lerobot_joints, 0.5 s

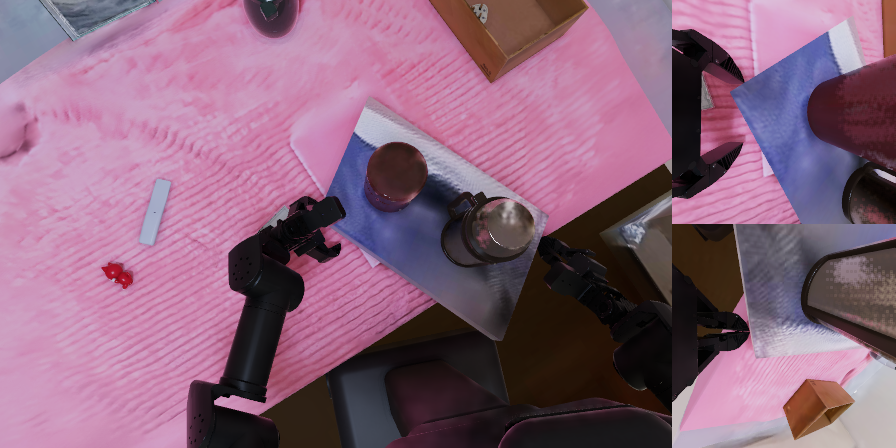R joints 39 -34 6 -117 18 26 13, 288 -299 39, 64 13 -75, 64 -62 44, 0. L joints -17 30 -35 -82 -15 27 -54, 424 157 5, 14 -47 -87, -96 -28 0, 94. Camera 282 170 1183, 12 -3 -99, -20 -98 0
{"right_j1.pos": 38.7, "right_j2.pos": -34.4, "right_j3.pos": 6.3, "right_j4.pos": -116.6, "right_j5.pos": 18.1, "right_j6.pos": 25.5, "right_j7.pos": 12.6, "right_grip.pos": 0, "left_j1.pos": -16.6, "left_j2.pos": 30.4, "left_j3.pos": -34.9, "left_j4.pos": -81.5, "left_j5.pos": -15.3, "left_j6.pos": 26.7, "left_j7.pos": -54.5, "left_grip.pos": 100}

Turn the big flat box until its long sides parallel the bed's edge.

{"right_j1.pos": 39.0, "right_j2.pos": -34.4, "right_j3.pos": 6.4, "right_j4.pos": -116.5, "right_j5.pos": 18.2, "right_j6.pos": 25.9, "right_j7.pos": 12.7, "right_grip.pos": 0, "left_j1.pos": -16.7, "left_j2.pos": 30.4, "left_j3.pos": -35.0, "left_j4.pos": -81.5, "left_j5.pos": -15.3, "left_j6.pos": 26.6, "left_j7.pos": -54.5, "left_grip.pos": 100}
